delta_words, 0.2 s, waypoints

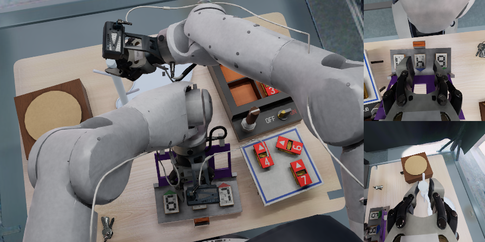R -159 787 398, -87 50 -1, -1 0 100, 22. L 28 942 132, 8 77 -64, -99 0 -13, 48. Camera 1029, 0 95 32, 100 0 0

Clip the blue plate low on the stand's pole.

R right 0 close 22 L right 8 down 3 away 1 tipaway 0 open 1
